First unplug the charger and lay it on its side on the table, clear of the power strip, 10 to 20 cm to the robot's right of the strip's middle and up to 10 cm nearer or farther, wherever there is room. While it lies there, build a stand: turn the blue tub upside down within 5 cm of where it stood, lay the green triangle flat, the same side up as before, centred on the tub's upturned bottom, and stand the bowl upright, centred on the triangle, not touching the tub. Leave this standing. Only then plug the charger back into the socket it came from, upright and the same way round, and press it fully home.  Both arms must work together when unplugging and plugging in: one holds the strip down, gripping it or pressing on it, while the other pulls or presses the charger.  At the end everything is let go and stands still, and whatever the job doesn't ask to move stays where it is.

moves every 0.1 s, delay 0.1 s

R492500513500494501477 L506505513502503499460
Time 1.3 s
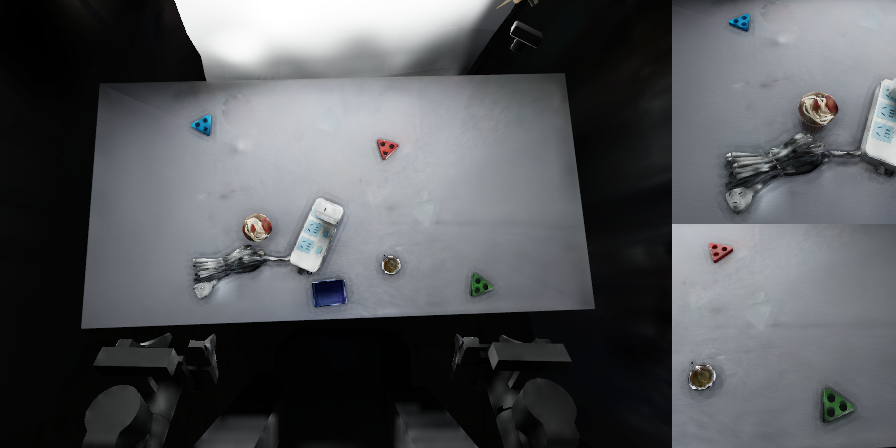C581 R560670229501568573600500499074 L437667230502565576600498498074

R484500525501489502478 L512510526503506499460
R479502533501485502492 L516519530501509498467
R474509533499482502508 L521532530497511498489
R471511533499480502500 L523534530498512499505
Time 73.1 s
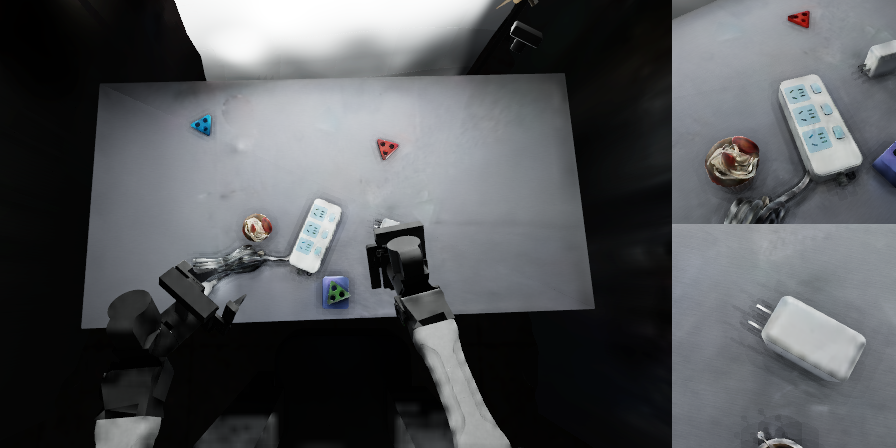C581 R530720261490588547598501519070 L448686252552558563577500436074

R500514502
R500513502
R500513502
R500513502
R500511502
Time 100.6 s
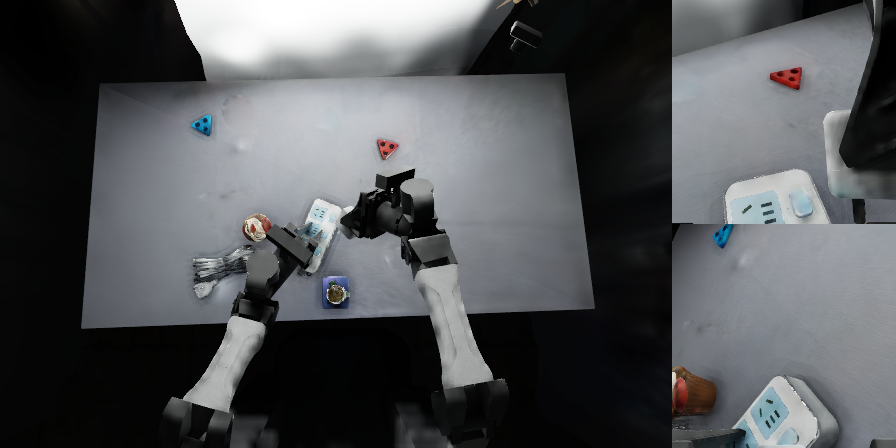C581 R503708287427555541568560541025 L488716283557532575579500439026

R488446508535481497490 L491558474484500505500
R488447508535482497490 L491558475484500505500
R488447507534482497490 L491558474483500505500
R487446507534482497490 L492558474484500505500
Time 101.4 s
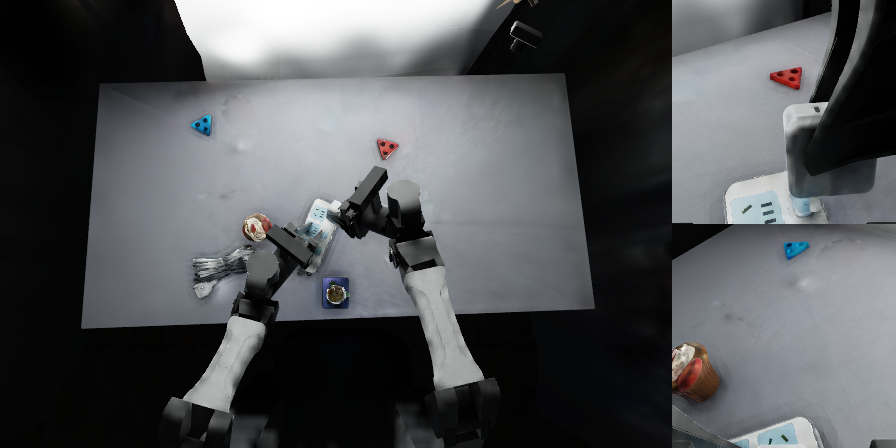C581 R496706290419544539551523583025 L488716283557532575579500439026

R490455505525488499490 L491558475484500504500
R491457505522490500490 L491558474483500505500
R492461506520491500490 L492558474483500505500
R492464505519492501490 L492558475484500504500
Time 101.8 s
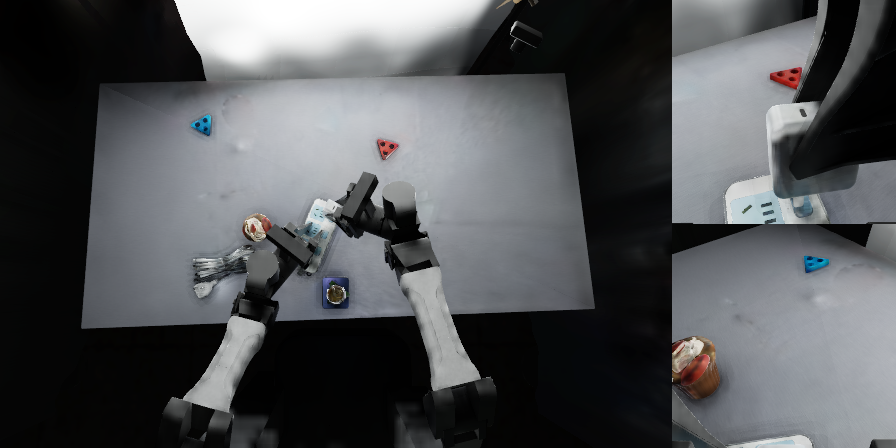C581 R494706291417542537544510589025 L488716283557532575579500439026

R492467506518492501490 L491558475484500504500
R494468504515493501490 L492558474484500505500
R495467503513494502490 L492558474484500505500
R496468503511496502490 L491558474484500505500
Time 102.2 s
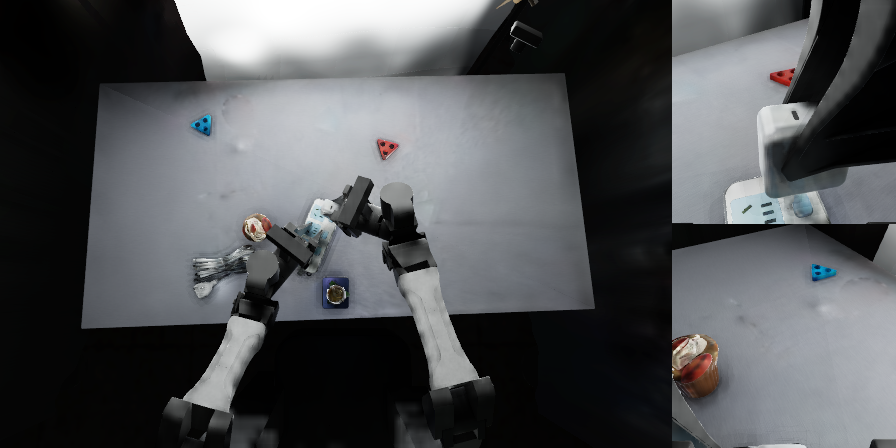C581 R493706291416540536541503591025 L488716283557532575579500439026

R496468503510496502490 L491558474483500505500
R496467503509497502490 L491558475484500505500
R496466504510497503490 L492558475484500504500
R496467504509497503490 L491558475484500505500
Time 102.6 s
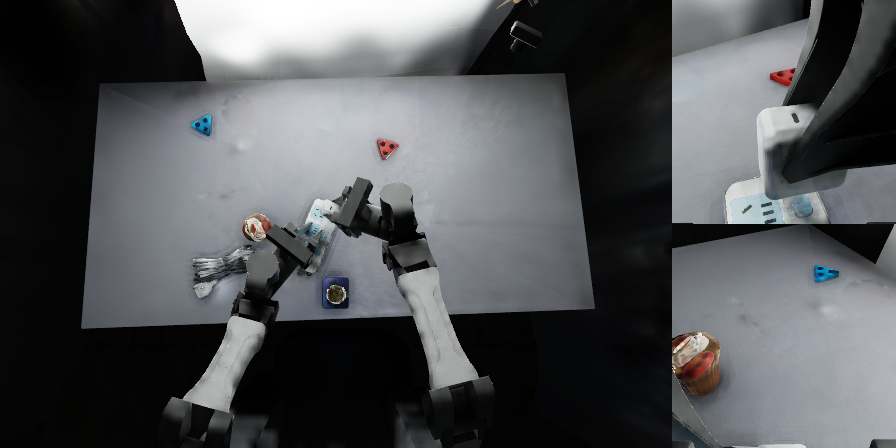C581 R493706291415539536539501592025 L488716283557532575579500439026

R497469503507498502490 L491558474484500505500
R498473502506499502490 L492558474484500505500
R499475503505500501490 L492558474484500505500
R499480503504500501490 L491558474483500505500
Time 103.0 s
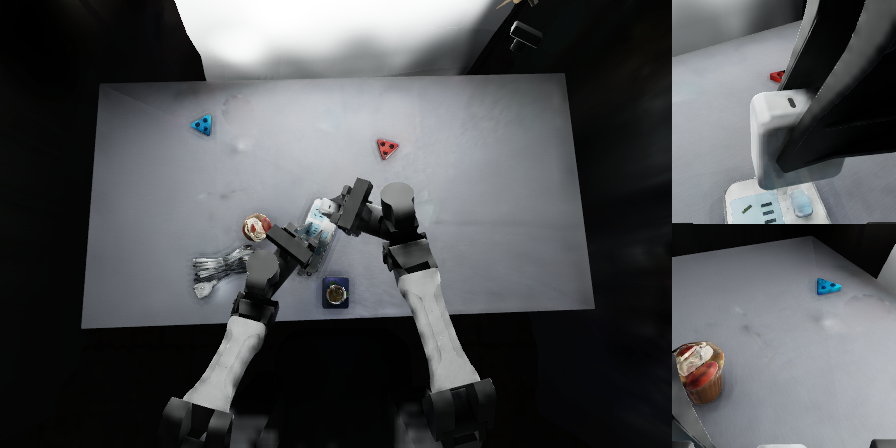C581 R492701292414536536538498593025 L488716283557532575579500439026

R500489503 L491558474484500505500
L492558475484500505500
R501505500 L492558474484500505500
R501506500 L491558475484500505500
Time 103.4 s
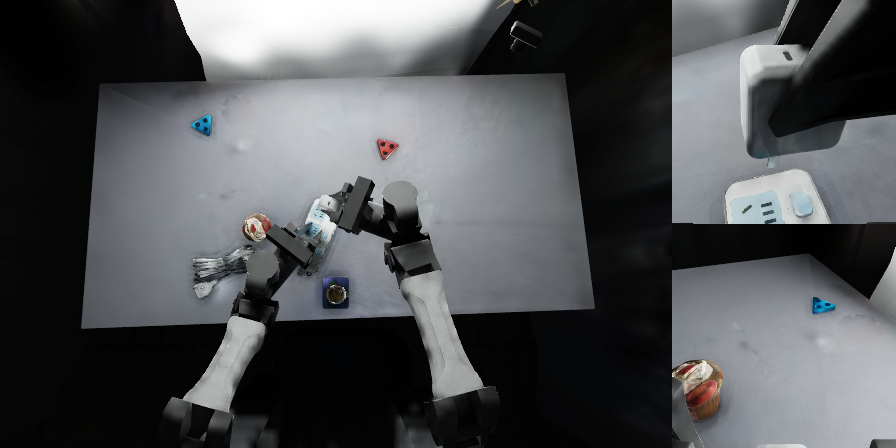C581 R492697292414534537537495593025 L488716283557532575579500439026

R501506500 L491558475484500505500
R501505500 L491558474484500505500
R501505500 L491558474484500505500
R501505500 L491558474484500505500
R501505500 L491558474483500505500
R501505500 L492558474483500505500
R500505500 L492558475484500505500
R500505500 L491558475484500505500
R500505500 L491558474484500505500
R501504500 L492558474484500505500
R501504500 L492558474484500505500
R498510499 L491558474484500505500
R496513498498500499490 L491558474484500505500
R495517497 L491558474484500505500
R494519497497500499490 L492558474483500505500
R495522497496500499490 L491558474484500505500
R497523498496501499490 L491558475484500505500
R497525498496501499490 L491558474484500505500
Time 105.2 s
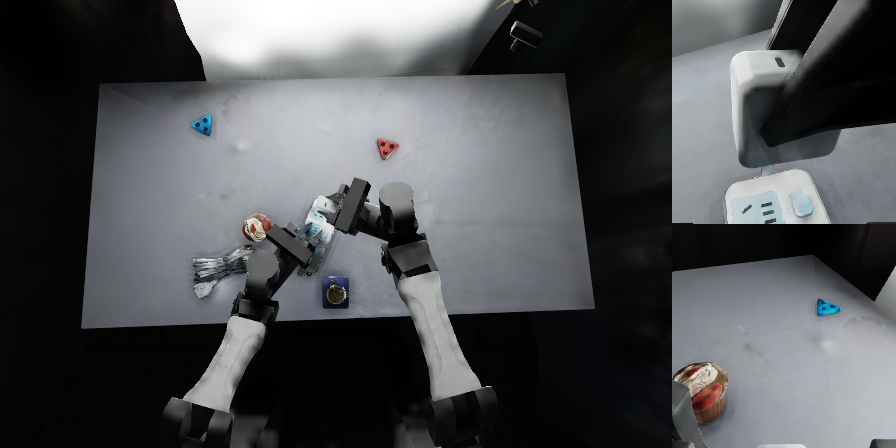C581 R490696292413534536536495593025 L488716283557532575579500439026

R497528498495501498490 L491558475484500505500
R497531496494501498490 L492558474484500505500
R498530497494501498490 L492558474484500505500
R499529497494501498490 L491558475484500505500
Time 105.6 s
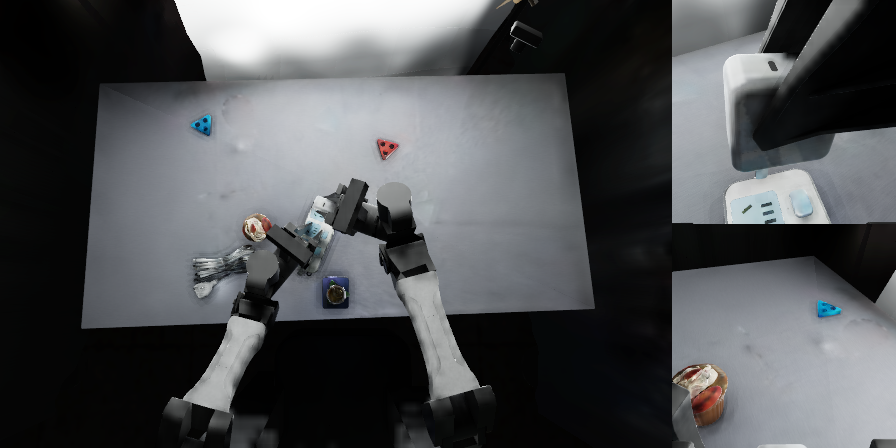C581 R489697292413534536536494593025 L488716283557532575579500439026

R500527498495501498490 L491558474483500505500
R500526498495502499490 L492558474484500505500
R500525497495501499490 L492558475484500504500
R501525497495501499490 L491558474484500505500
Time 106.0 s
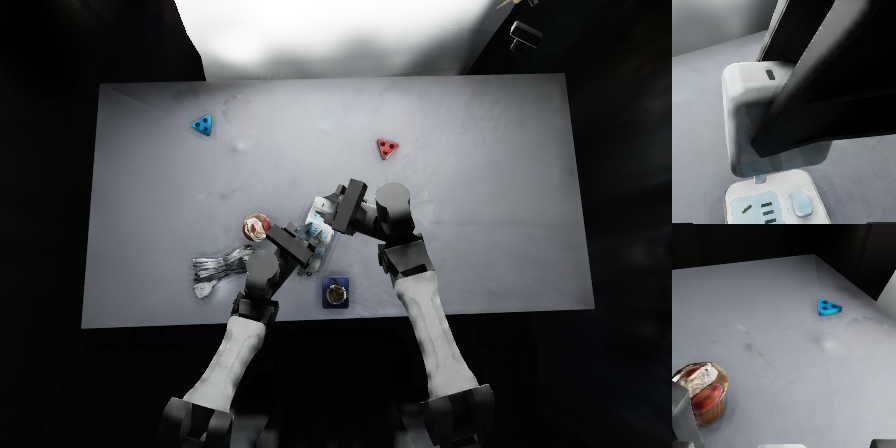C581 R489698292413534536536494593025 L488716283557532575579500439026

R500521497495501499490 L492558474483500505500
R500515498496501499490 L492558474484500505500
R500507499 L491558475484500505500
L491558474484500505500
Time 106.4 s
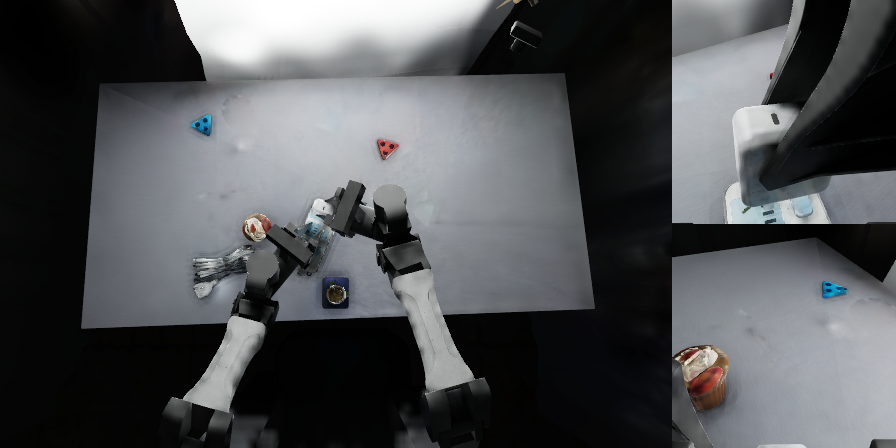C581 R489704291414537535537498593025 L488716283557532575579500439026

L491558474484500505500
L491558474484500505500
L491558474484500505500
R500498500 L492558474483500505500
R500498500 L492558474484500505500
R500498500 L491558475484500504500
R500498500 L491558474484500505500
R500498500 L492558474483500505500
R500498500 L492558474484500505500
R500498500 L492558475484500504500
R500498500 L491558475484500505500
R500498500 L491558474483500505500
R500498500 L492558474483500505500
L491558475484500505500
L491558475484500504500
R500502500 L492558475484500505500
R500505500499500500490 L492558474483500505500
R500508500 L491558474484500505500
R500510500 L491558475484500504500
R500511500498500500490 L492558474483500505500
R500513500 L492558474484500505500
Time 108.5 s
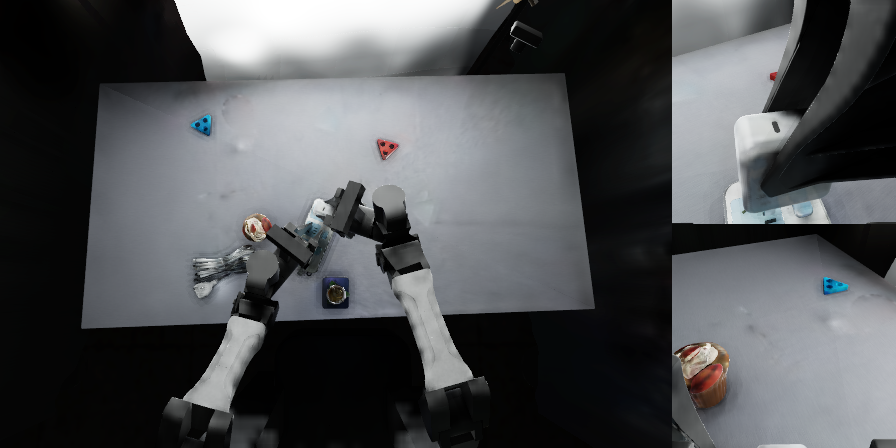C581 R489705290414538535537499593025 L488716283557532575579500439026

R500515500498500499490 L491558475484500505500
R500516500 L491558475484500505500
R500515500 L492558474484500505500
R500514500 L491558474484500505500
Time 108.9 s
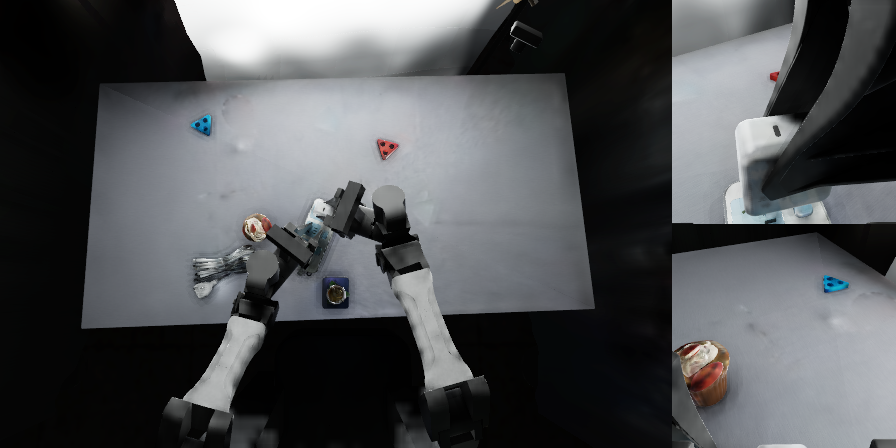C581 R489706290414538535537499593025 L488716283557532575579500439026

R500513500 L492558474484500505500
R500513500 L491558474484500505500
R500513500 L491558474483500505500
R500511500 L491558474483500505500
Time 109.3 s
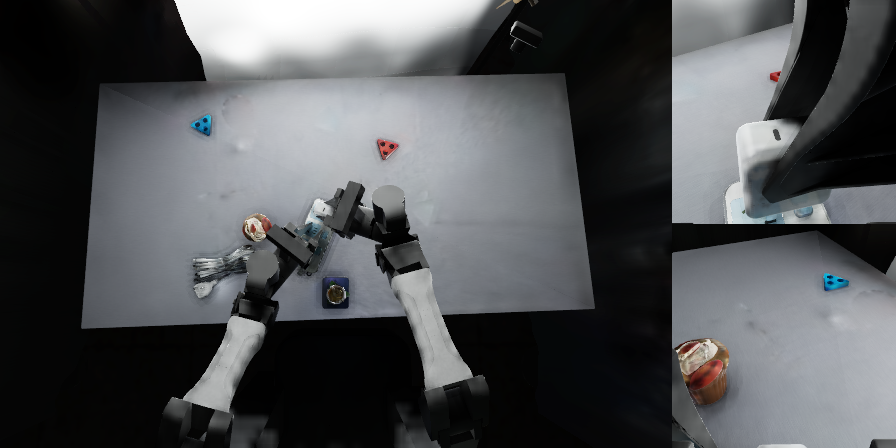C581 R489706291414538535537499593025 L488716283557532575579500439026

R500511500 L491558475484500505500
R501509500 L491558475484500504500
R501503499 L491558474484500505500
L492558474484500505500
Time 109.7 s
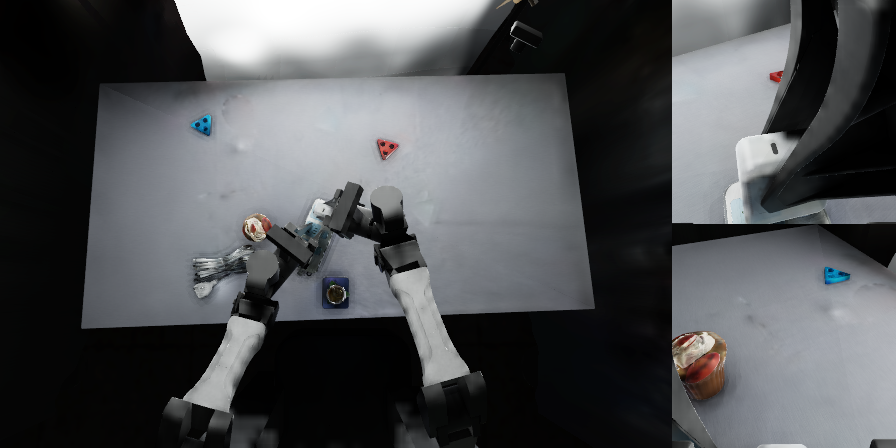C581 R489709291415539535537499593025 L488716283558532575579500439026

L491558475484500505500
R501505499498500500490 L491558475484500505500
R501511498 L491558474484500505500
R500515497 L491558475484500505500
R501521497497500499490 L491558475484500505500
R501521497496500499490 L491558475484500505500
R501520497496501498490 L491558475484500505500
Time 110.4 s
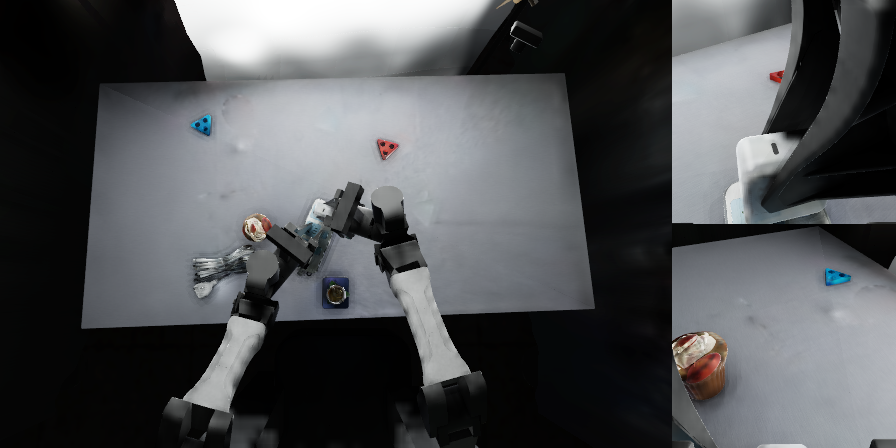C581 R489709291414538534537499593025 L488716283558532575579500439026

R501520497497501498490 L491558475484500505500
R501520497497501498490 L491558475484500505500
R501520497496501498490 L492558475484500505500
R501520497496501498490 L491558475484500505500
R502528495495501498490 L491558475484500505500
R503537493493501497490 L491558474484500505500
R503537493493501497490 L491558475484500505500
R504543491491501496490 L491558475484500505500
R504548489490502496490 L491558475484500505500
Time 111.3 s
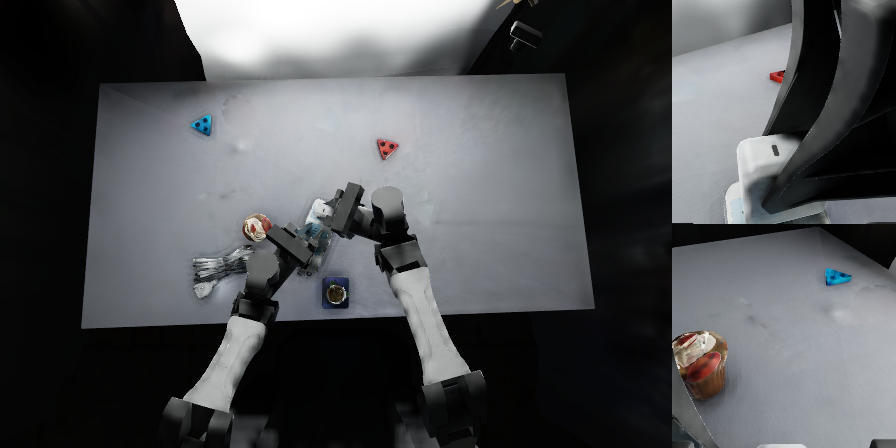C581 R489710291414538534536500593025 L488716283558532575579500439026

R504547488489502496490 L491558475484500505500
R504548488489502495490 L491558475484500505500
R504551486488501495490 L491558475484500505500
R505554486488502495490 L491558475484500505500
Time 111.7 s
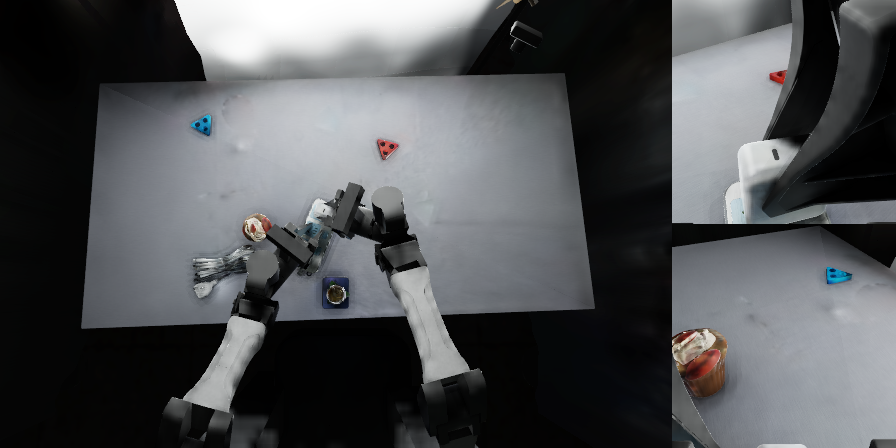C581 R489710291414537534536500593025 L488716283558532575579500439026

R505556485487502495490 L491558475484500505500
R505559484486502494490 L491558475484500505500
R506562483486502494490 L491558475484499505500
R506563483486502494490 L491558475484500505500
R506564482485502494490 L491558475484500505500
R506564482485502494490 L491558475484500505500
R506563482485502494490 L491558475484499505500
R506564482485502494490 L491558475484500505500
R506563483485502494490 L491558475484500505500
R506564482485502494490 L491558475484500505500
R506563483486502494490 L491558475484499505500
R506563483486502494490 L491558474484500505500
R504549487489501495490 L491558475484500505500
R503535491492501496490 L491558475484500505500
R503530493493501497490 L491558475484499505500
R501515496496501498490 L491558475484499505500
R501501499499500499490 L491558475484500505500
R501496501500500500490 L491558475484500505500
R500497501 L491558475484500505500
R500497501 L491558475484500505500
R501497501500501500527 L491558475484499505500
R500497501500501500527 L491558475484499505500
R500498500500500500525 L491558475484500505500
R501496501 L491558475484500505500
R500493502 L492543478487500504500
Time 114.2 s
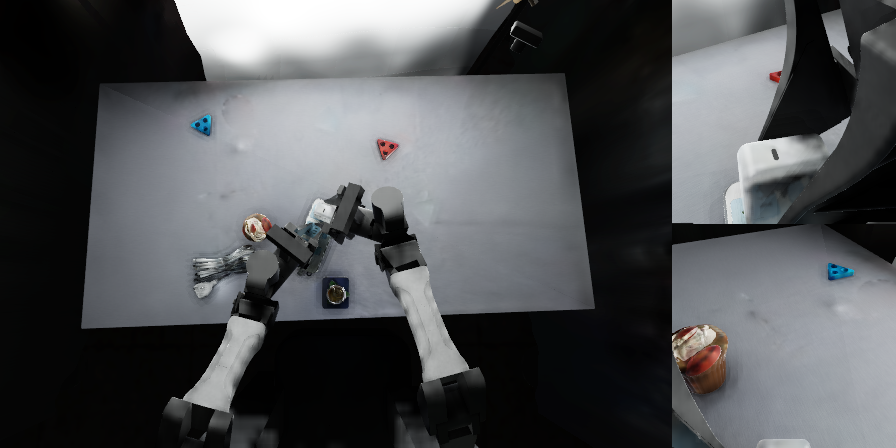C581 R489712290414538533536501593052 L488716283558532575579500439026

R500492502 L493529482490500503500
R500492502 L494524483491500503500
R504475501505500501500 L495507488495500502500
R509458500508500502500 L497490494499500500500
R520454494509500502500 L498477497503500500500
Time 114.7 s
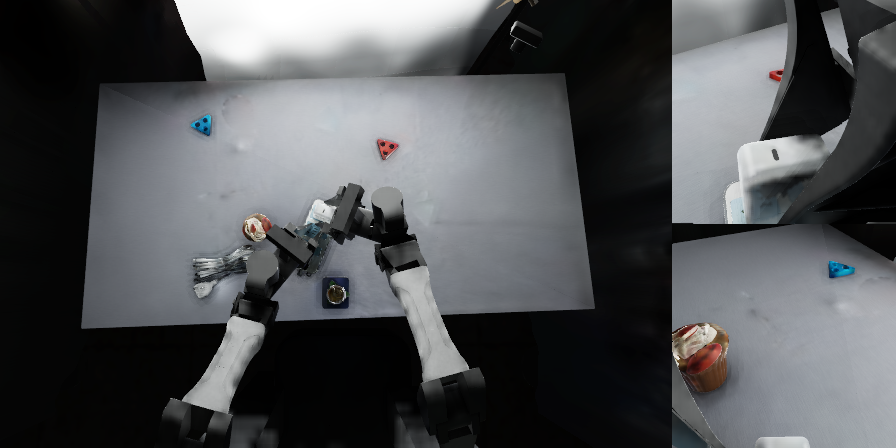C581 R489712290414539533536502593052 L487716283557533575579500439026

R532450490511500502500 L499464501506500499500
R534452493511500502500 L500458503508500498500
R537455493509501501500 L495448503509500499500
R536459489507502500500 L489442502509500500500
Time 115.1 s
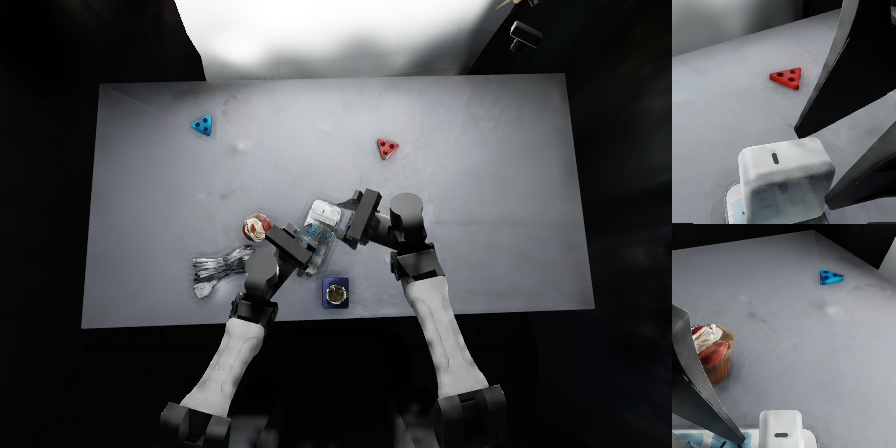C581 R498705287414537536539498592052 L487714283557533575579500439026

R534461486506503499500 L485438502509500501500
R536459484505505498500 L477441498508501503500
R537459483504507497500 L467445495506500504500
R539459482503509496500 L462447492505501505500
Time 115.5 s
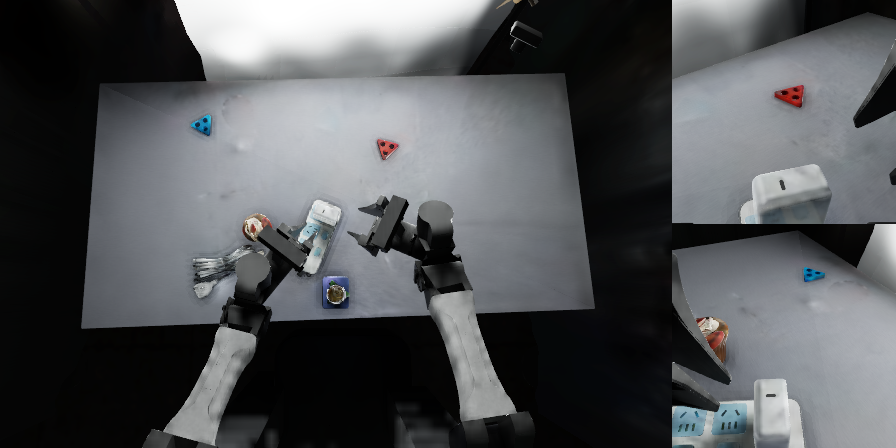C581 R510698282417539541544498590052 L482703281555534576580502440026

R528467489504507497500 L474455494506502504500
R529471488503508497500 L477458489506504504500
R532475483501509496500 L476462483503504505500
R539474478500510495500 L470459479502504505500
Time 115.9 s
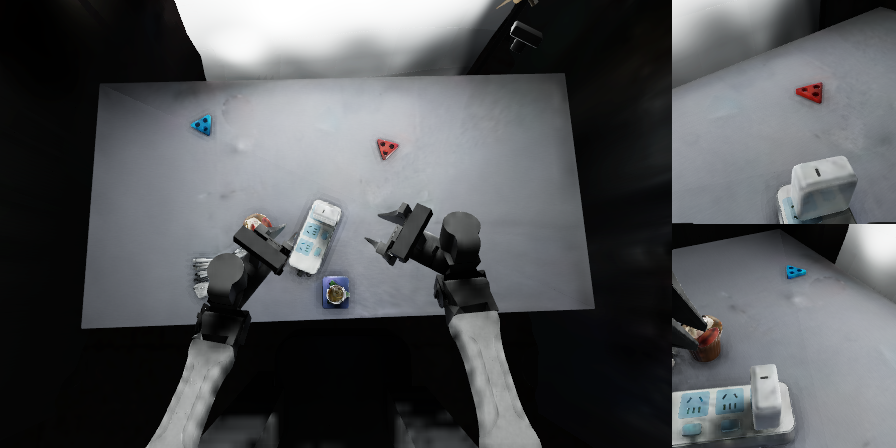C581 R519692278422542546551499586052 L473697278553540575580504441026

R530473486503508496500 L476460486505503504500
R530472484504508496500 L477462484505504503500
R530477478502509495500 L477468476502504504500
R536479472500511495500 L472468471500504504500
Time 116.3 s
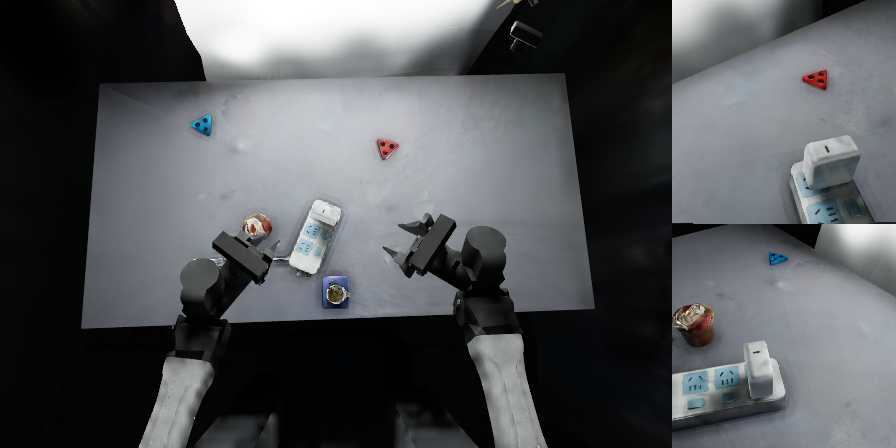C581 R528688272428546552558500581052 L465692272552545573580505440026

R528479482503508496500 L479468481504504503500
R528480480503508496500 L480468480504504503500
R528484474501509495500 L480474472501505503500
R530486470499510495500 L477475469500504503500
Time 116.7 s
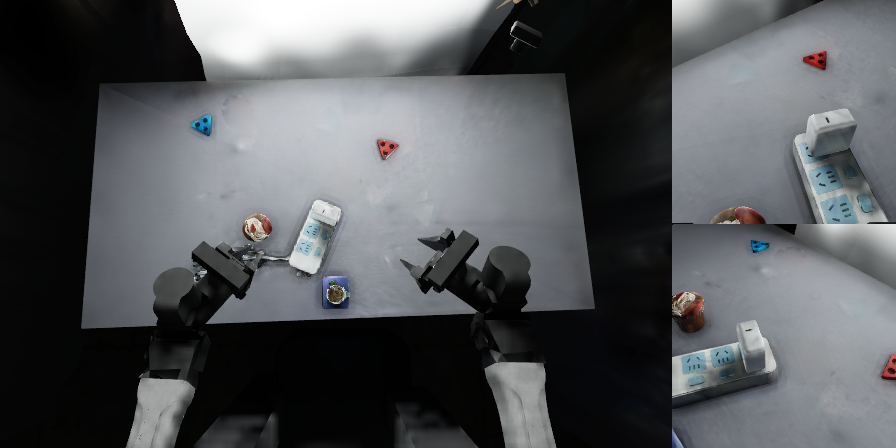C581 R536685265434550556565500576052 L458689265551551569579503439026

R526484478502508495500 L481473477503504502500
R522489482501507496500 L487480481502504502500
R518497483499506496500 L490488482500505501500
R517501483498505497500 L491491484500504501500
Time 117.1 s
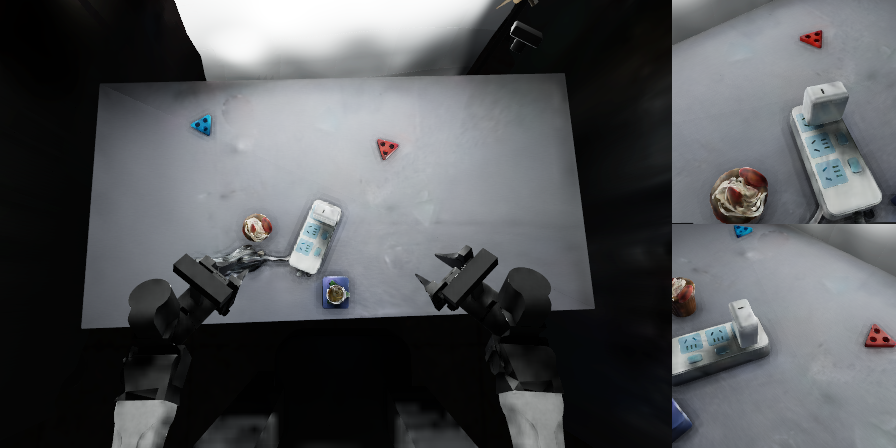C581 R542684259440553560571500571052 L452687258550556566579502438026

R515500485499505497500 L491488487502503500500
R514497487501504497500 L493487488502503500500
R512494488501503497500 L494487487502503500500
R509493491502502498500 L496486491503503500500
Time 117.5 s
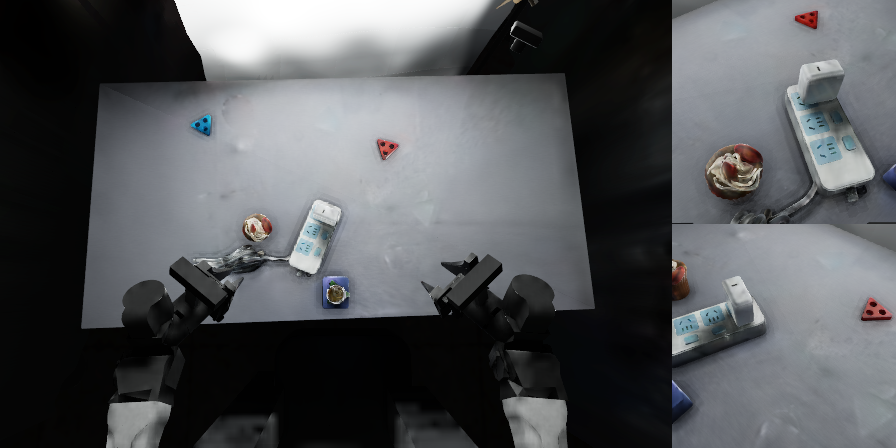C581 R545686256443557560573502568052 L450689255551559563578499438026

R509493492502502498500 L496485491504503500500
R509494491502502498500 L496486490503503500500
R510494490502503498500 L495486489502502500500
R509494490502502497500 L495486490503502500500
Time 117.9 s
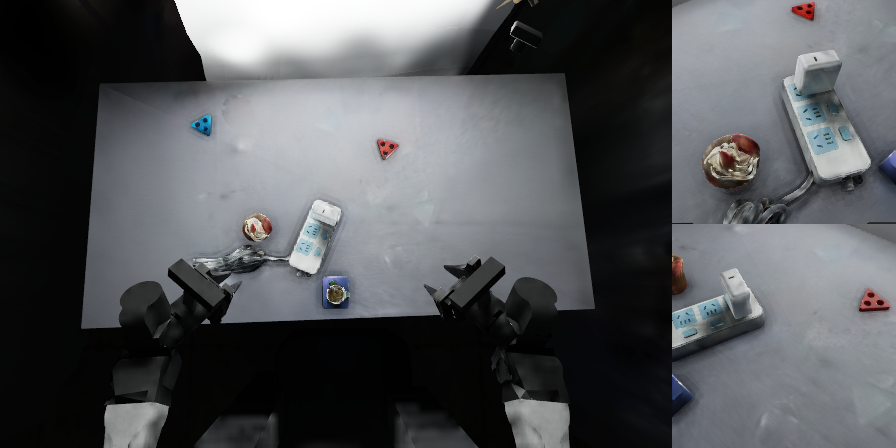C581 R547687254444558560574502567052 L449690253551561561578498437026

R507493492502502498500 L496484493504502500500
R506492494502501498500 L497483494505502499500
R505492494502501498500 L498484495505502499500
R505491495503501498500 L499484495505502499500
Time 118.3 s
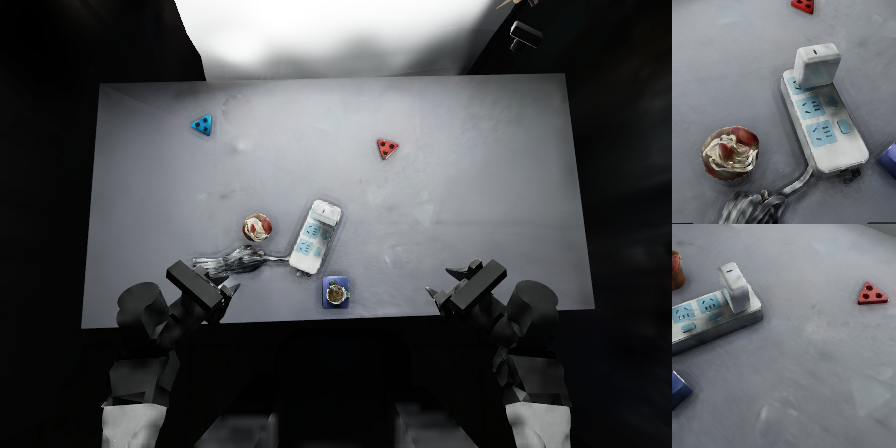C581 R547688253445559559575503566052 L448690253551561561578497437026

R505490496504501498500 L499484496505502500500
R504492496503501499500 L499483496505502500500
R502495498 L499485497504502500500
R501500500 L500492498
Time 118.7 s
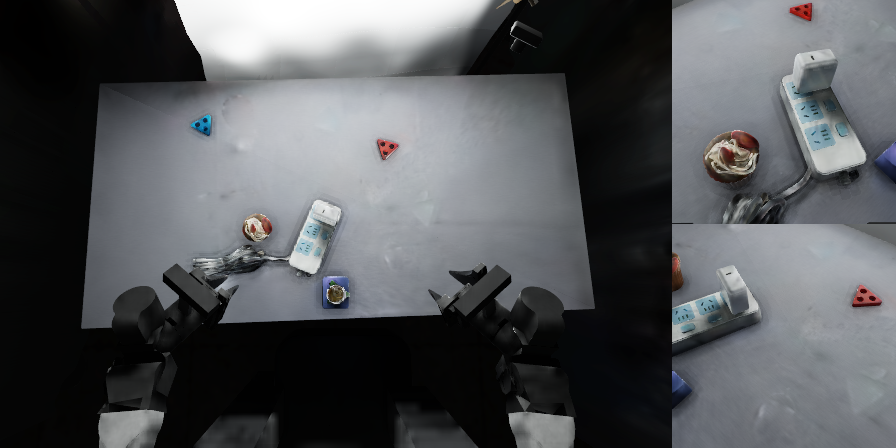C581 R548685252446558562575500566052 L448686252552559562577500436026

L500498499
hold
hold
hold
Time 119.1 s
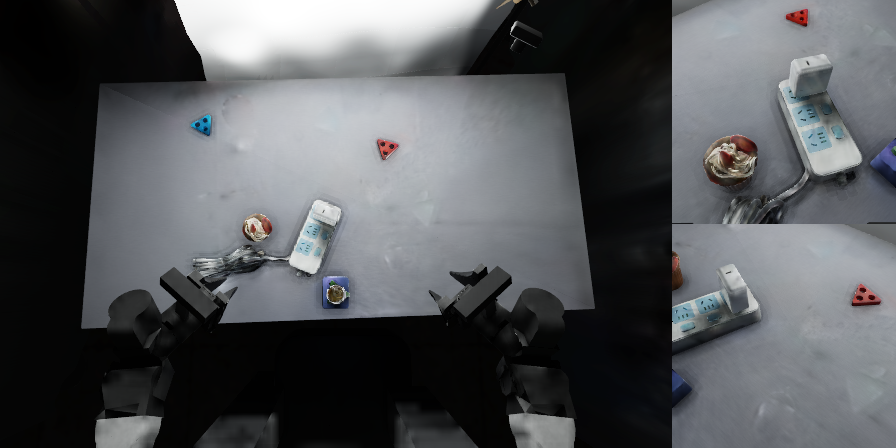C581 R549686252446558561575500566052 L448686251552558562577500436026

hold
hold
hold
hold
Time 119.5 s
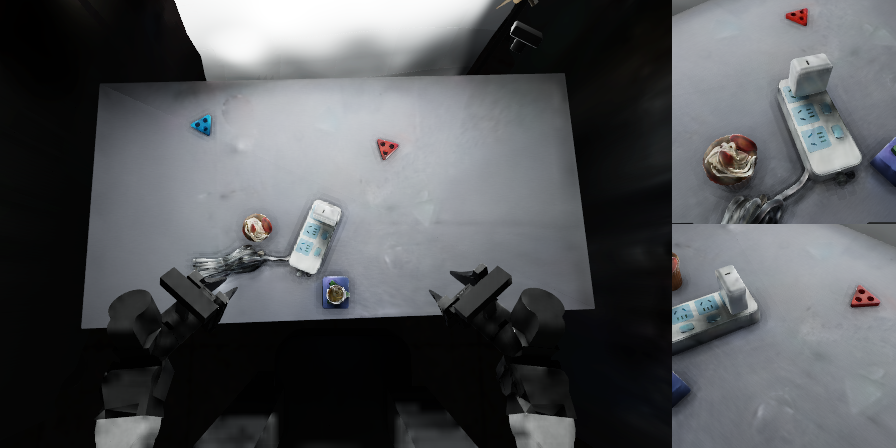C581 R549686252446558562575500566052 L448686251553558562576499436026

hold
hold
hold
hold
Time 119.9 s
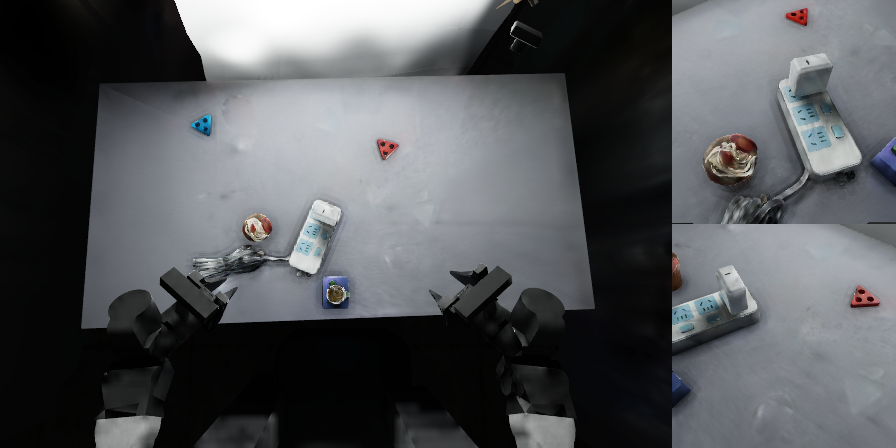C581 R549685252446558562575500566052 L448686251552558562577499436026

hold
hold
hold
hold
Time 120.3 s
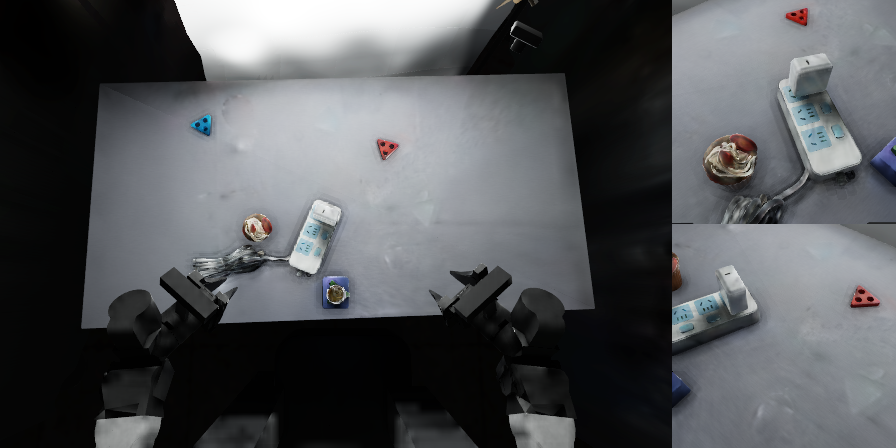C581 R549685252446558562575500566052 L448686251552558562577499436026

done
